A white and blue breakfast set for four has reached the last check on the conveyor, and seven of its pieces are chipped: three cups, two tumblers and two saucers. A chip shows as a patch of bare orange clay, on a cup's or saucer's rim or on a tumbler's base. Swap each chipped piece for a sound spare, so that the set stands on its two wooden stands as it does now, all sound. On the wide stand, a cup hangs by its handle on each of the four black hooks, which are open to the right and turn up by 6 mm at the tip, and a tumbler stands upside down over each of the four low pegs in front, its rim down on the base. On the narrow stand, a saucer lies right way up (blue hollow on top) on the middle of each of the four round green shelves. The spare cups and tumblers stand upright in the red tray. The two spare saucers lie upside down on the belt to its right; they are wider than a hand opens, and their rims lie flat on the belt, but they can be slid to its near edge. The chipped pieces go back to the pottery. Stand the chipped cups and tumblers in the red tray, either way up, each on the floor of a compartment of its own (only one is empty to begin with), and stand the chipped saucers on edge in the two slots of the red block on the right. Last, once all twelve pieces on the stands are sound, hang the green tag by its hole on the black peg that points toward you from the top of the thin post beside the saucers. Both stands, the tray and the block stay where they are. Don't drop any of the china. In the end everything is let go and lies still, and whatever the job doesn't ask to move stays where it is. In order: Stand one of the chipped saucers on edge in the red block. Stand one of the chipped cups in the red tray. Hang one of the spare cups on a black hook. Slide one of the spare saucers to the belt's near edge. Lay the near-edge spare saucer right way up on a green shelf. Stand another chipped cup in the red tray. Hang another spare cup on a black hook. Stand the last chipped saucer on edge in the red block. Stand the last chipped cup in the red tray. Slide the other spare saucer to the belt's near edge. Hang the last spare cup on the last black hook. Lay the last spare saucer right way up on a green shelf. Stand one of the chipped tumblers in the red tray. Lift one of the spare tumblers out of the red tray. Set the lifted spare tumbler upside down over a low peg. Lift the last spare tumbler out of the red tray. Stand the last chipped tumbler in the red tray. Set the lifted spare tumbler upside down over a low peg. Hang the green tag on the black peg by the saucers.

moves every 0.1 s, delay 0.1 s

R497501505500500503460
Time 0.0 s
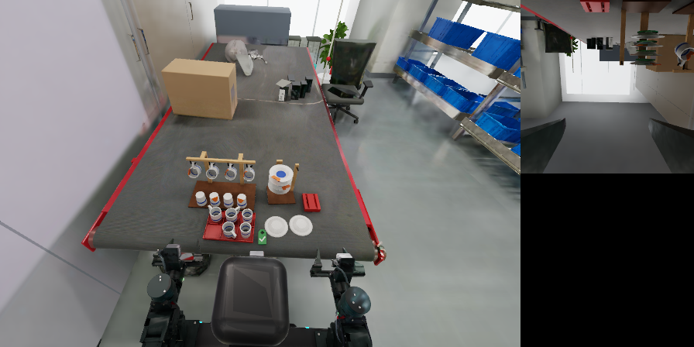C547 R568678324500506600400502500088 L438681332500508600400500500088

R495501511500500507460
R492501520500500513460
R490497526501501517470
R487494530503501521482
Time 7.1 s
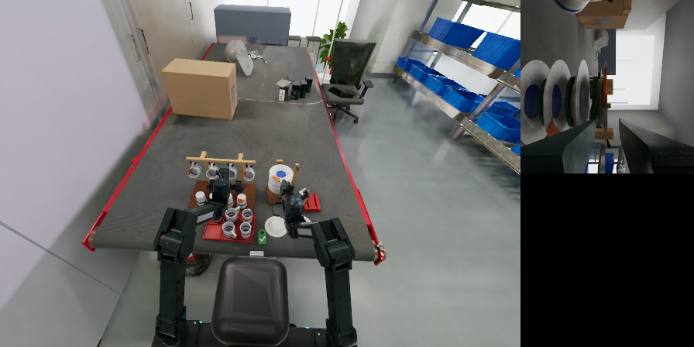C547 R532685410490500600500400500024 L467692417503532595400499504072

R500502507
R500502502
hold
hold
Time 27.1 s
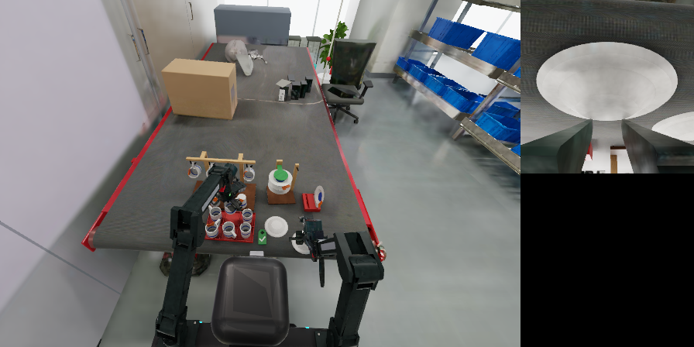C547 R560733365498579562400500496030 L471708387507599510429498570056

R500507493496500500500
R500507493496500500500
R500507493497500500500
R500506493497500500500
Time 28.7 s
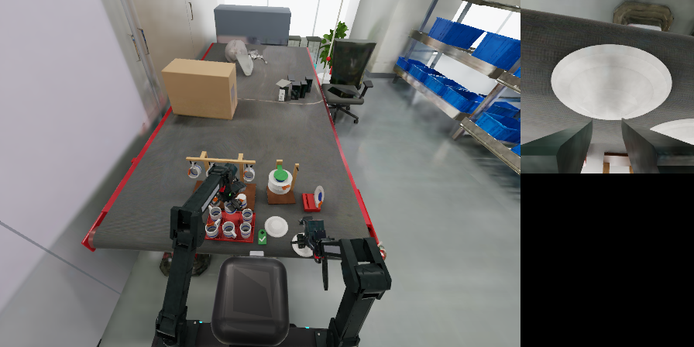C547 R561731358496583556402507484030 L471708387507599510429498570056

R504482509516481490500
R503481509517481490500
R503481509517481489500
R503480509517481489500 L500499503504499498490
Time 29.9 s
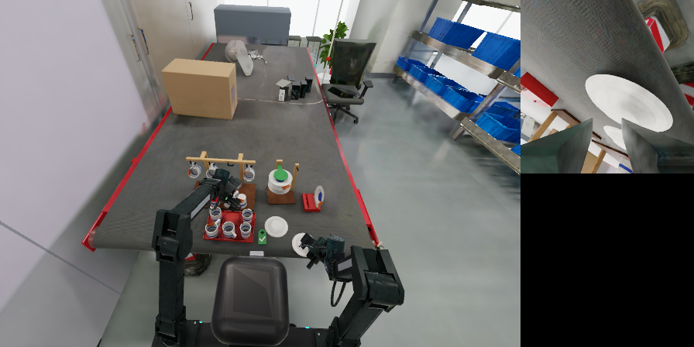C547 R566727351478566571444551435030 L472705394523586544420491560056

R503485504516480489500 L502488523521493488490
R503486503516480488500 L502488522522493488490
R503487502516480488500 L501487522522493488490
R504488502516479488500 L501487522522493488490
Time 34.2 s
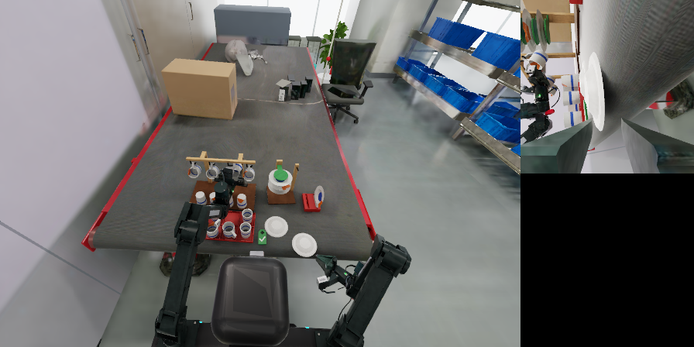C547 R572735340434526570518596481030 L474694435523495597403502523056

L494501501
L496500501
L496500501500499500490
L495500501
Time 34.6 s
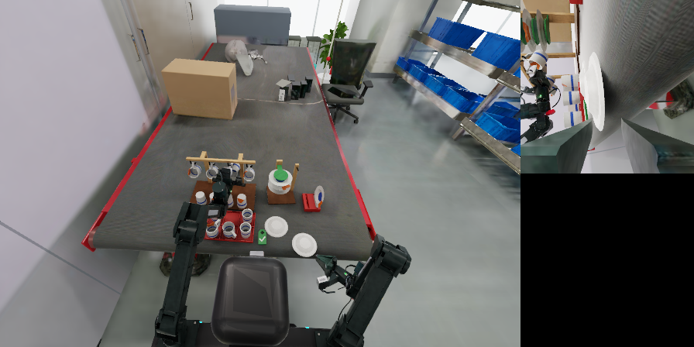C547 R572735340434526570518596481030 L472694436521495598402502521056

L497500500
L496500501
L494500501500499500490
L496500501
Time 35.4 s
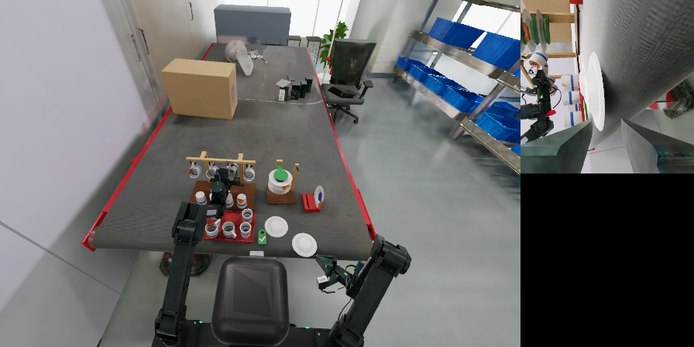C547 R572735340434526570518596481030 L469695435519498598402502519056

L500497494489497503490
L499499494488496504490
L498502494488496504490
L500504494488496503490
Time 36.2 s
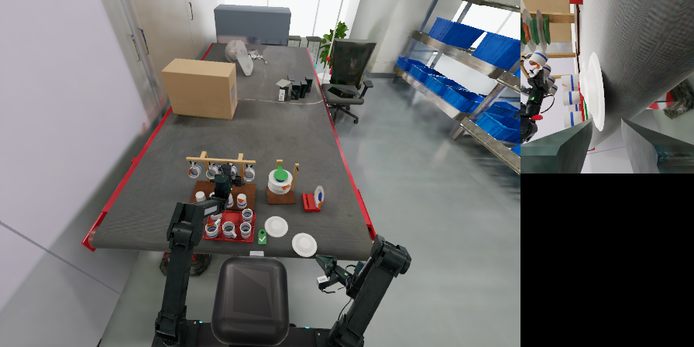C547 R572735340434526570518596481030 L468697432507526596400499507056

L500504496492497502490
L500503497494499501490
L500503497496500500490
L500503497
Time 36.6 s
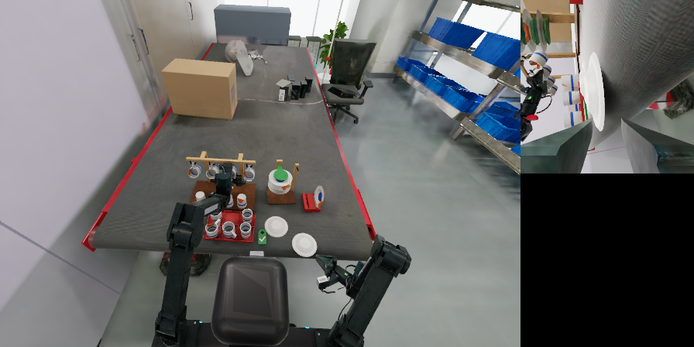C547 R572735340434526570518596481030 L468697431504531595400498505056

L500502498
L500502498
L500500500500500500490
hold
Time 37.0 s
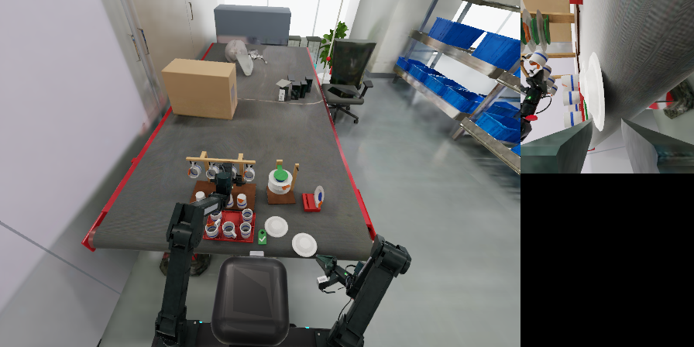C547 R572735340434526570518596481030 L468697431504532595400498505056

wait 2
R498500505
R496500509
R492501512
R492503512
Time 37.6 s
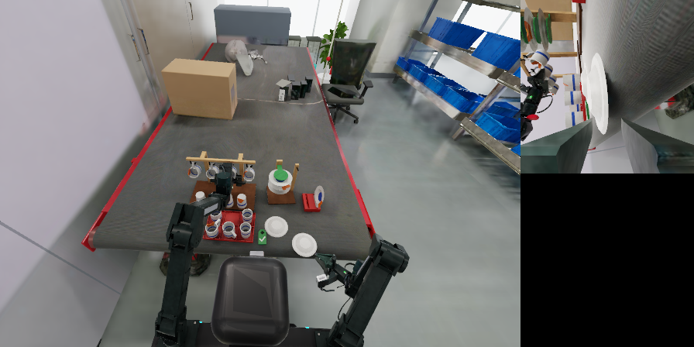C547 R570735342433525570518597482030 L468697431504532595400498505056

R492502511
R494502510
R497502507
R500502503
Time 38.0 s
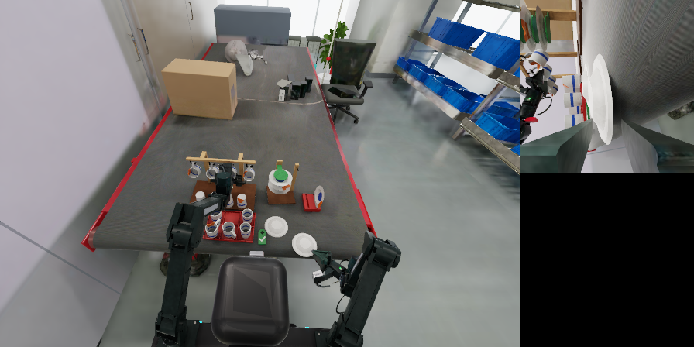C547 R567735346433525570518597482030 L468697431504532595400498505056

R501502501499502499470
R501502501499502499470
R501502501499502499484
R500503501499501499495
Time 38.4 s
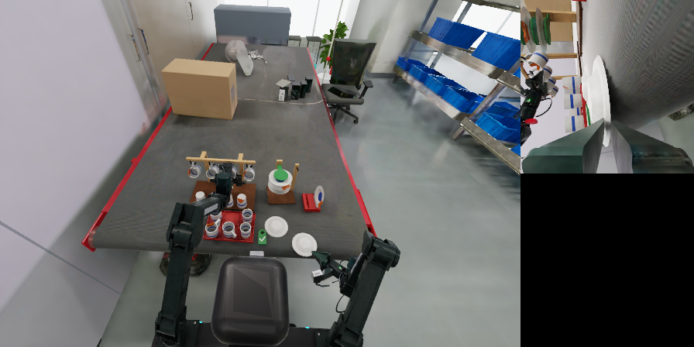C547 R567734346433526570518597482006 L468697431504531595400498505056

R501503501499501499495
R501503501499501499495
R501503500 L500500500500500500515
R501503500 L500500500500500500515
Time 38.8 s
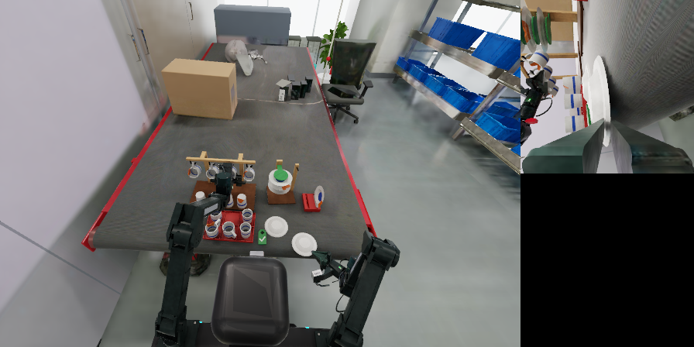C547 R567734346433525570518597482006 L468697431504531595400498505058

R501503500 L500500500500500500511
R501502500
R501502500
R501503500
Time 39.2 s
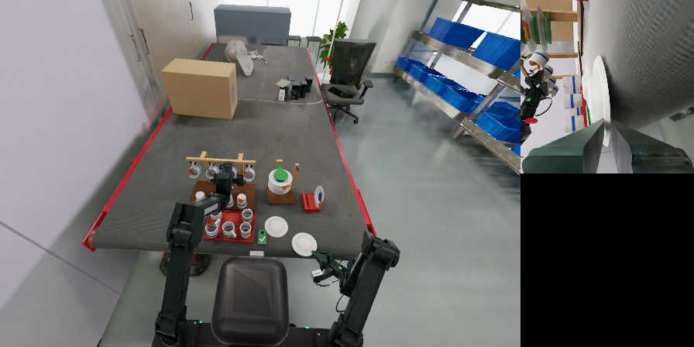C547 R567734346433525570518597482006 L468697431504531595400499505069

R501495500 L500499492
R501486500 L499496484
R501476501 L499490478
R500467501 L500482477
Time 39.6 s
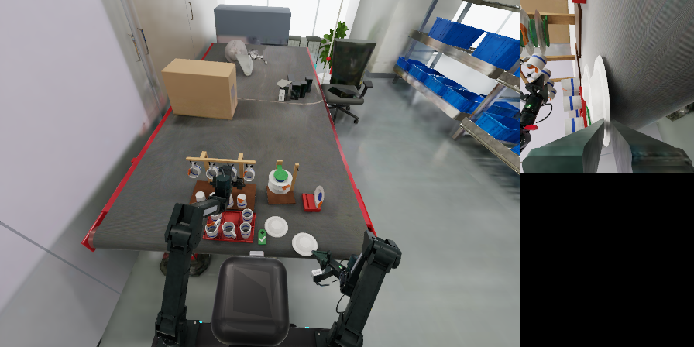C547 R568731346436529571519596478005 L468698426504533594400498505069

R493462505504502502496 L495485483
R486462509505505503500 L490489490
R483463511507504504500 L488492494
R482461514508506504500 L481492496
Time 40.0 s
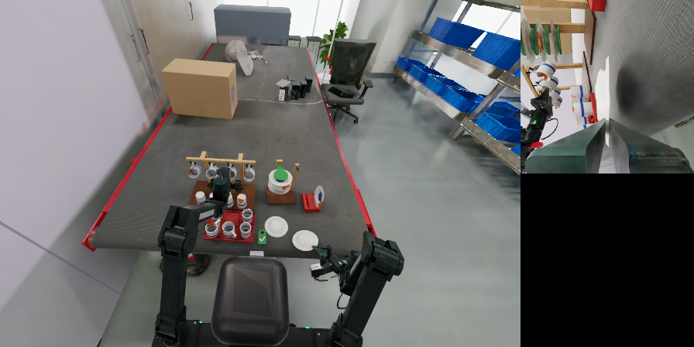C547 R565723348441529575518596477003 L466695421504532594400499505069

R479462516508508504498 L477492497
R476459518510509504498 L473492497
R483467513509506503498 L481493498
R484467513508506503498 L480493498
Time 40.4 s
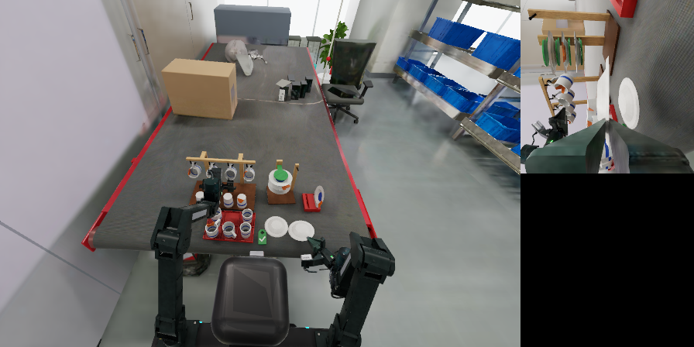C547 R558712354452523585513597481003 L455695420503532595400499503069

R480464515508507503498 L474492497
R475460517509508504498 L467491497
R482470512508505504498 L474492498
R483470513508506504498 L477493497
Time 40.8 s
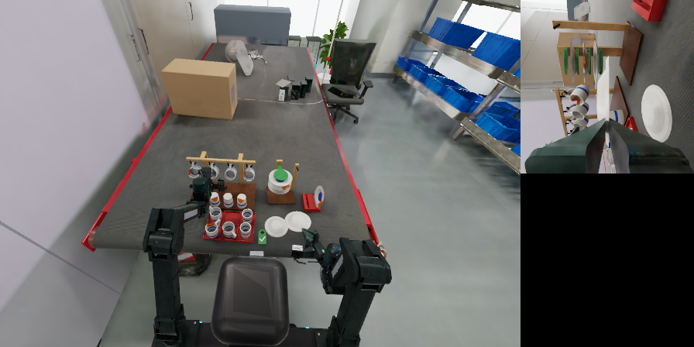C547 R552703359463518591509598484003 L443694420502532595400500503069

R478464515509508504498 L474493497
R474457518510509504498 L466492497
R483468513508505504498 L475494498
R483470514508507504498 L478496498
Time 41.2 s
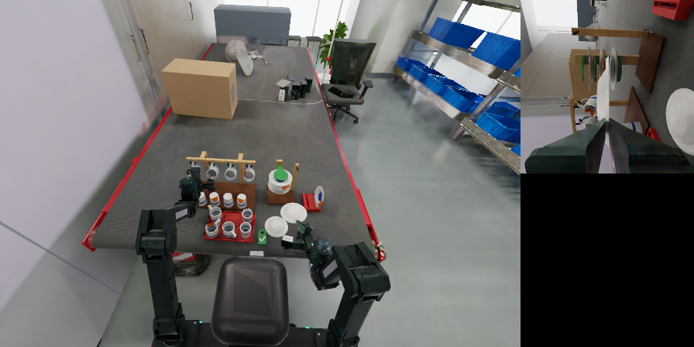C547 R545695364476513596507599488003 L432693419502532595400500503069

R478468516509508505498 L477496498
R476464516510508505498 L472496498499501500500
R483471517509506505498 L478498503
R488477518508503504498 L490500507
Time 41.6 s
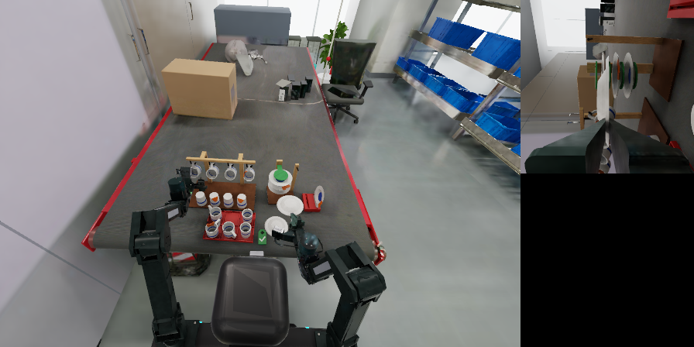C547 R540689370489508599505600492003 L423692419503532595400500503069

R489480517507500504498 L496502508
R488480514507499504498 L495503507
R488481511507498504498 L495502506
R490482507506497504498 L497501503
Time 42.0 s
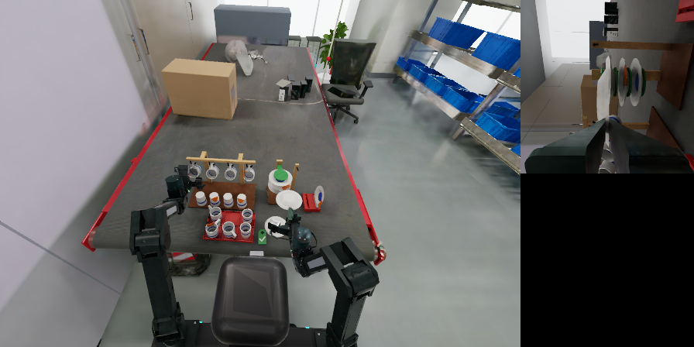C547 R538688375494507600504600494003 L421693422504532595400501504069

R492482507506497504498 L500501503
R492483509506496504498 L502501505
R492482510506496504498 L503502507
R492483510506495504498 L502503507
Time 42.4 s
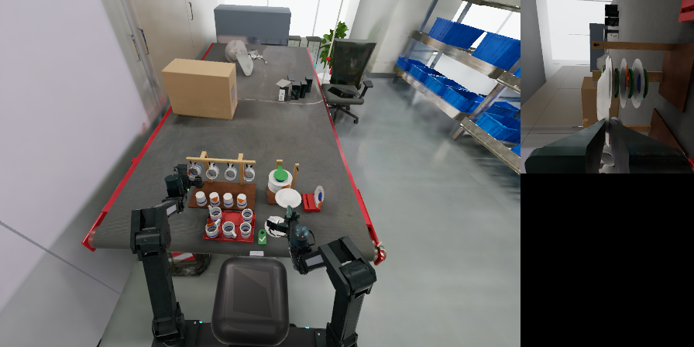C547 R538688377495507600504600493003 L420693424504532595400501504069

R492483509506495504498 L502502505
R493484506506495504498 L502501502
R492483503506495504498 L502500501
R492483503506495504498
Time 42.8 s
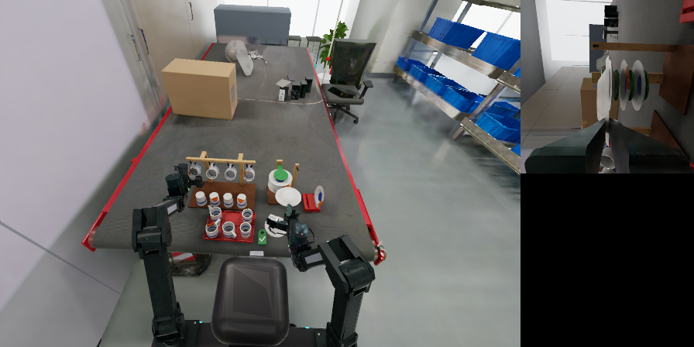C547 R538688378495507600504600493003 L421694425504532595400501504069

R492483503506495504498
R492483503507495504498
R494485502506496503498
R497491501503498502498
R498496500
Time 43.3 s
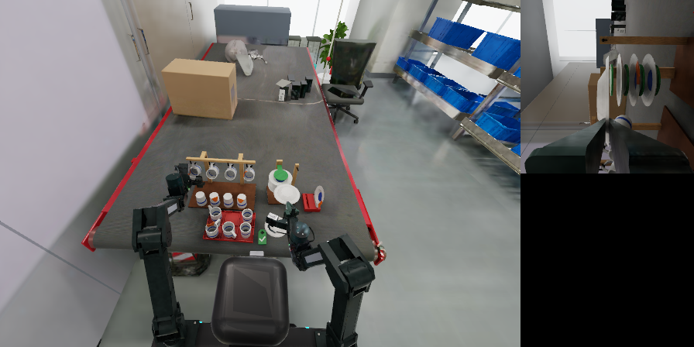C547 R536685379492502600501600498003 L421694425504532595400500504069

R499498500
hold
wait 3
L500502506
L500503511
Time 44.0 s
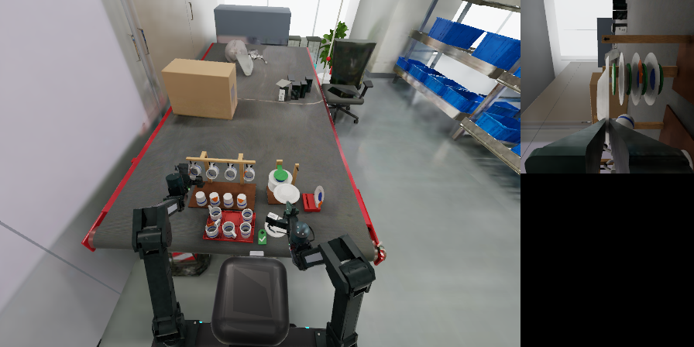C547 R536684379491502600501600498003 L421694426504532595400500505069

L501506514500500501500
L501506515
L501506514
L500505513
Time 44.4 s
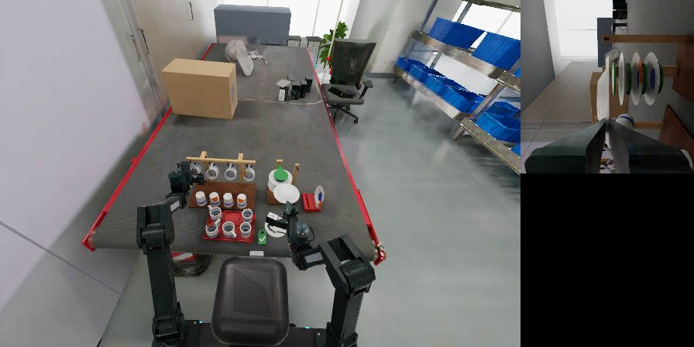C547 R536684379491502600501600499003 L422696432504532595400499505069

L500503507
L500502502
hold
hold
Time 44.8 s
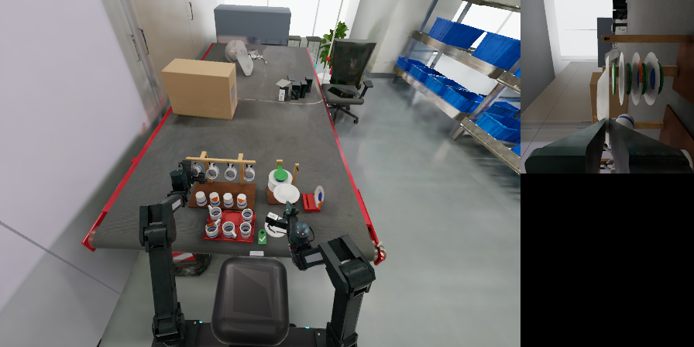C547 R536684379491502600501600498003 L422697433504532595400499505069

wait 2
R500500500498500522498 L500500500500500500471
R500500500496500545498 L500500500500500500471
R500500500494500559498 L500500500500500500483
R500499500494500562498 L500500500501500500485
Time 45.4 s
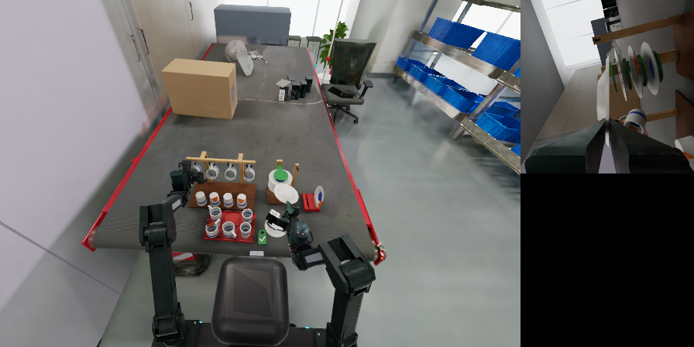C547 R536684379491501600459591495003 L422697433504532595400499505056

R501499500494500563498 L500500500500500500485
R501500500494500563498 L499499500500500500485
R501500500494500563498 L499495498
R501500500494500563498 L499491497
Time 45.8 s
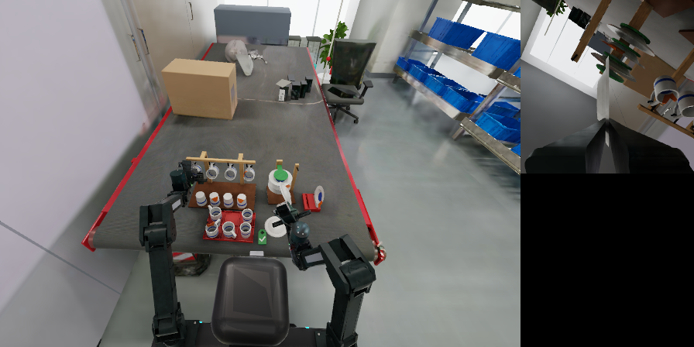C547 R536685379491501600407536491003 L422697433504532595400499505056

R501500500494500563498 L499488497
R501500500494500563498 L499485499501500500490
R502500500493500563498 L499487500
R502500500493500562498 L499489500
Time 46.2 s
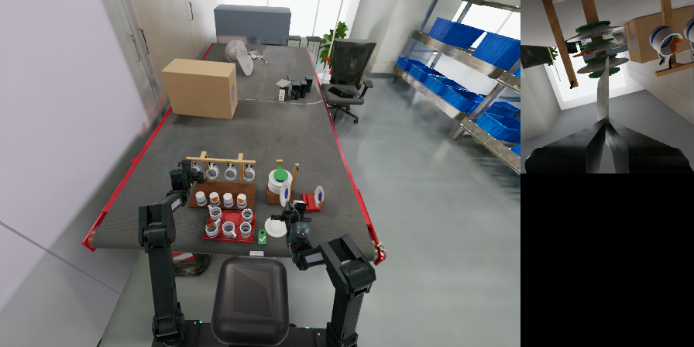C547 R535685379491500600410458492003 L422696433504534594400500505056

R502501500493500562498 L499489500
R501503500493500562498 L499489500
R501503500493500562498 L503490500502501500490
R502503500493500561498 L508491500502502500490
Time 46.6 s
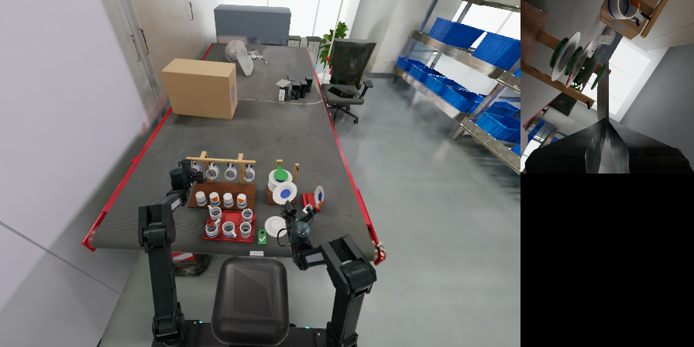C547 R535684379491500600457410496003 L422695433504533594400499505056

R502502505496500539498 L511493500502503500490
R502503508498500517498 L512495500502503500490
R501502509499500504498 L510493501502503500490
R501502507 L507493501502502500490
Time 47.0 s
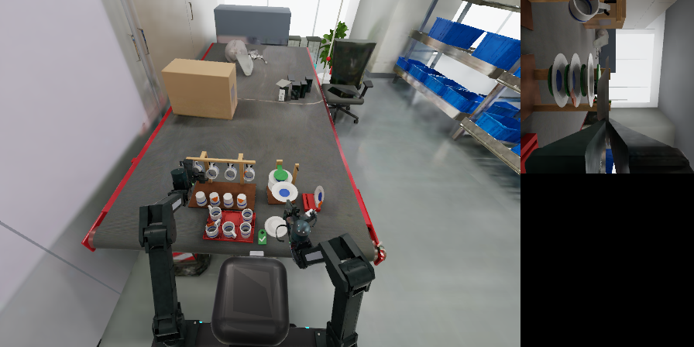C547 R535684381491500600501400500003 L424695433506533594400500507056

R501504507 L506493500502502500490
R502505507 L507493500
R501504508 L508493500502503500490
R501504507 L507493501502503500490
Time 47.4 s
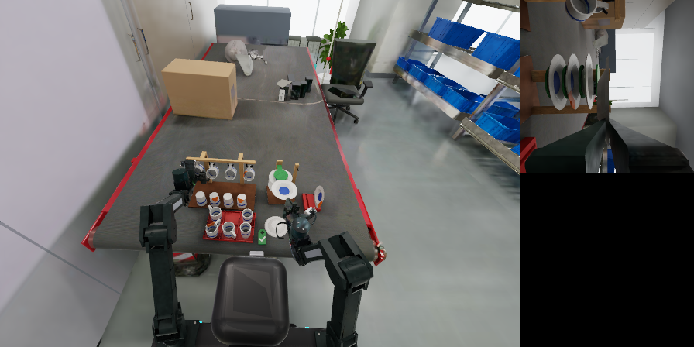C547 R535684384491500600502400500003 L427695433508533594400500508056

R501504504 L504493500
R502504501 L502493500
R501503500 L502493500
R501503500 L502494500
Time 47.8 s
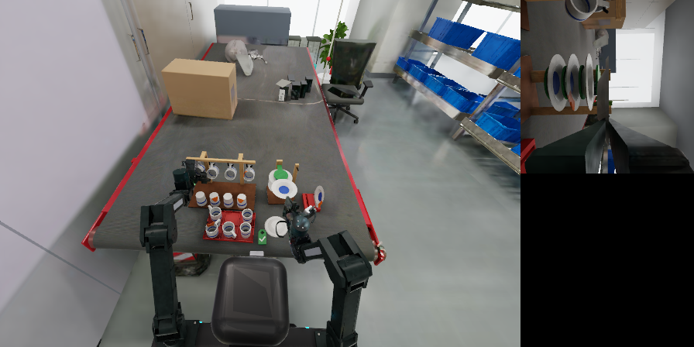C547 R535684385491500600502400501003 L427695433509533594400500509056

R501503500 L502493500
R501502500 L502495501
L501497501
L501498500
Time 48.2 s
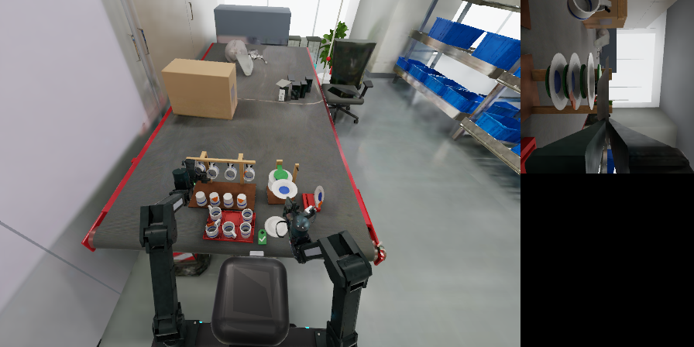C547 R535685385491501600501400501003 L428694433509532594401500510056

L501498500
L501498500
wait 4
R500500507
R501500515500500499498
R500498522
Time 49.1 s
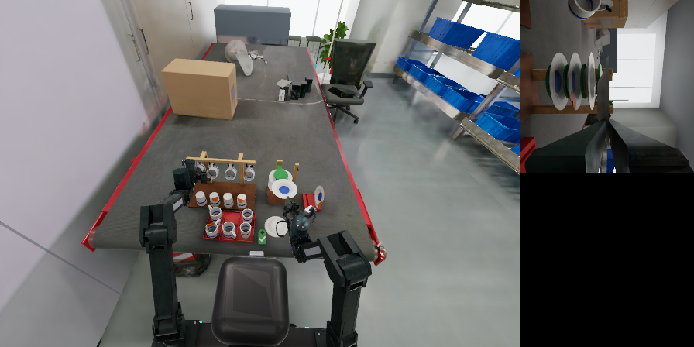C547 R535685386491501600500400501003 L428694433509532594401500510056

R499497524
R497497524 L500500493
R497498524 L500502486
R497499524 L498502477499499500490
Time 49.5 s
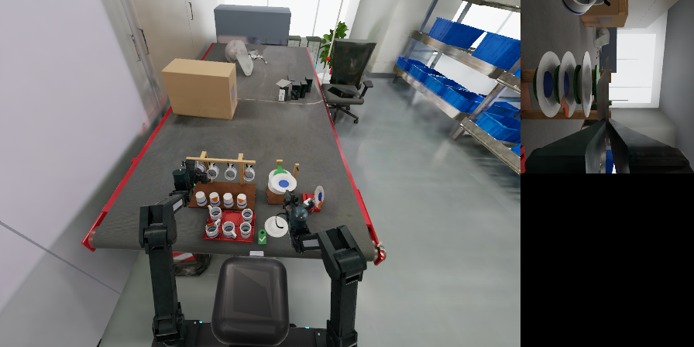C547 R535684395491501600499400501003 L428693431510531594401500511056

R497500524 L495506471498497500490
R497501524 L496508477494495499490
R497500523 L498509485490493497490
R497500522 L497511489485489495490
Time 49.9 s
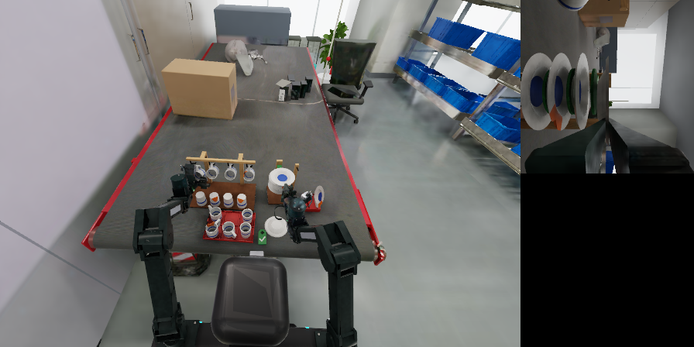C547 R534684405491501600499400501003 L429692422508533594400500509056

R498500521 L499515489481487494490
R498504513 L499516488479486494490
R499507506 L498515487479485494490
R499505503 L497516486479485494490
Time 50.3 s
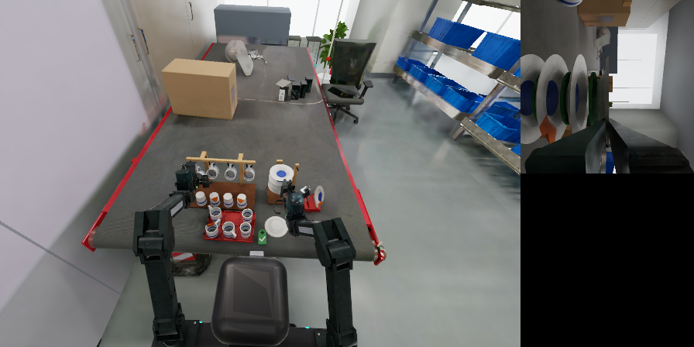C547 R534685411491502600499400502003 L431693419499551586400507495056

R499501502 L498518485478485493490
R499501501501500500522 L502519483478485494490
R500501501501500500522 L506522480477485494490
R500500501500500500515 L516526475477485494490
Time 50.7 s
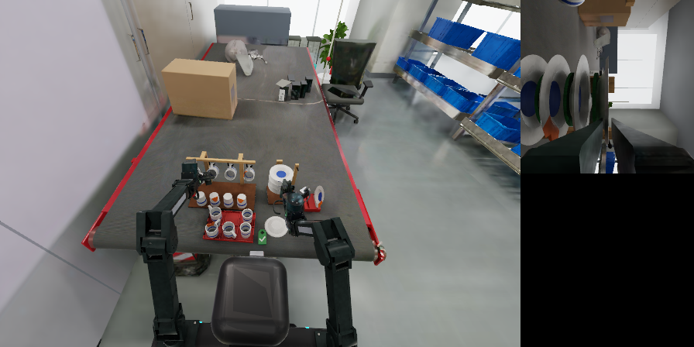C547 R534685411491501600499400501015 L433693416493566574403512480056

L521525472477485494490
R500500497 L525523471479486495490
R500499492 L525522470480487497490
R500498490 L520520474483488498490
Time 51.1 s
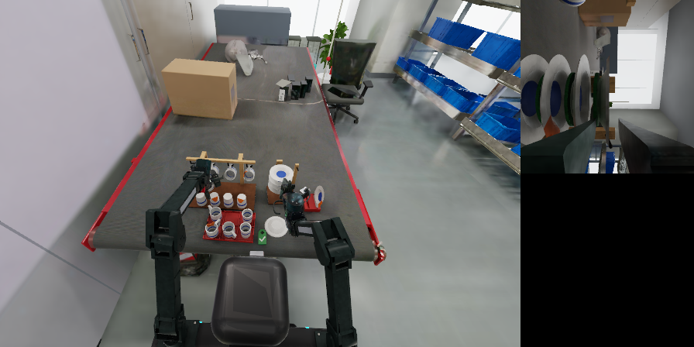C547 R534686410491502600499400502024 L445697408490583555408513463056

R500496487 L520520474483489498490
R501497484 L521519473483488499490
R502497485 L520518473484489499490
R501504486 L522518472484489499490
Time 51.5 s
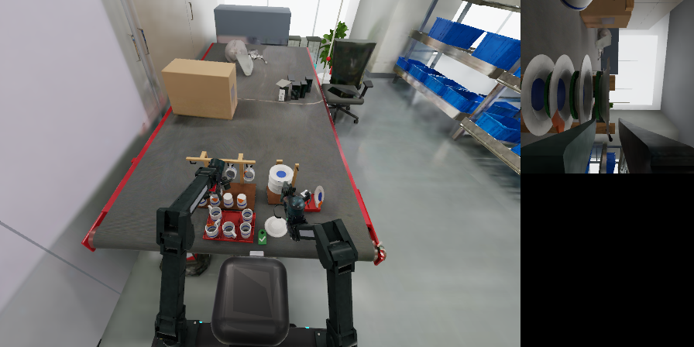C547 R534686405490502600499400502024 L457701401489591541413511452056

R501510486 L522518472483489499490
R501513487 L520517473483490500490
R500522487 L519520472483491500490
R499528488 L515522474485491500490
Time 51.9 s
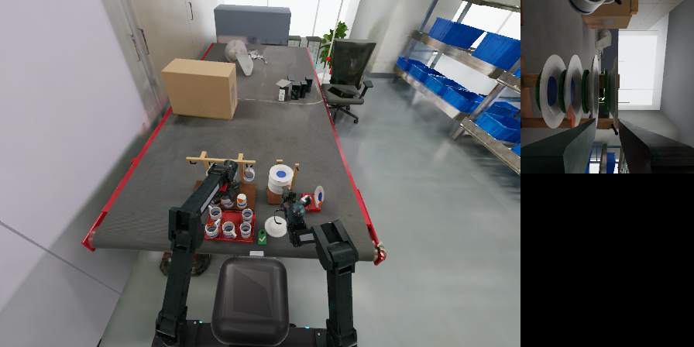C547 R534690400490501600499400501024 L467703394490596526418508443056

R499527490 L510521477487492501490
R499516496 L503523483490494502490
R500509500 L497524488493496503490
R500509501 L494525491494497504490
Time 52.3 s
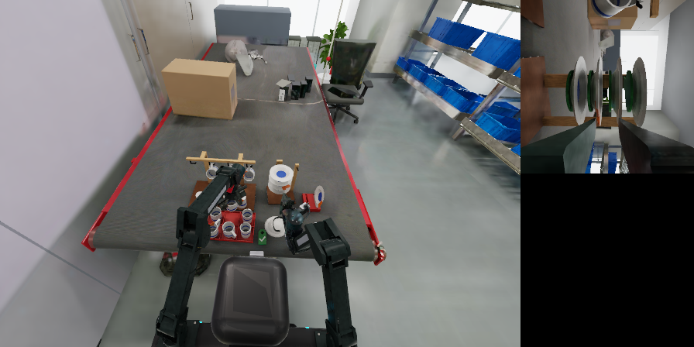C547 R534699398490502600499400501024 L472709390492598518422505438056

R500507502 L495523492495498504490
R500505501 L495519492495498504490
R500503501 L494515492495498504490
R500501503 L492514492495498504490
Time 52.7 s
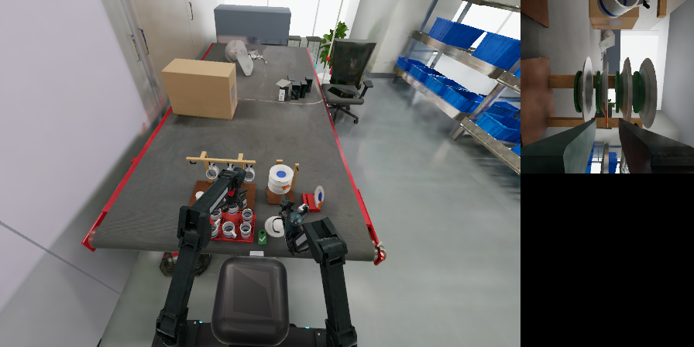C547 R533701399490501600499400501024 L473713390492598517422504437056

R500501505 L492516492495498504490
R500501507 L492517492495498504490
R500503507 L492518492496499504490
R501503505 L491515493496499504490
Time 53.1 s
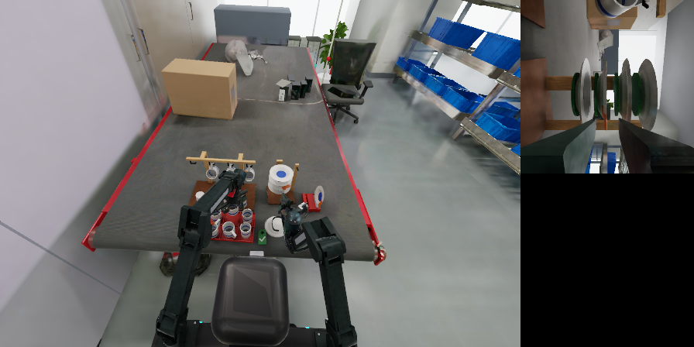C547 R533701401491500600500400500024 L473716390491598516423504437056

R501503502 L491510493496499503490
R501503500 L491506494496499503490
R501502500 L491507493496499504490
R501502500 L491506492496499504490
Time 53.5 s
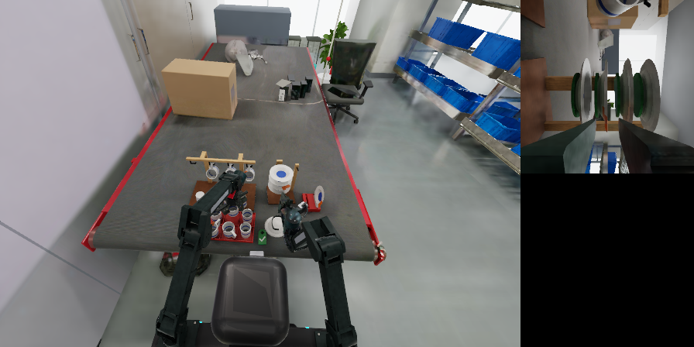C547 R533701402491500600499400500024 L473717390492598516423504436056

R501502500 L491506492496499504490
L492506493496499504490
L494504496497499503490
L497503498
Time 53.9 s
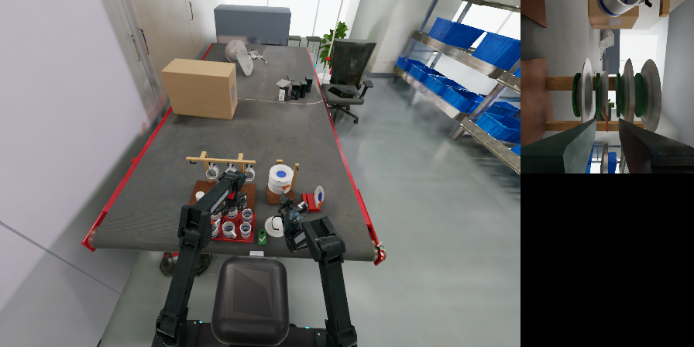C547 R533702402491501600499400501024 L472718388489599513423500436056

hold
hold
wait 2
L500506500
L499511500
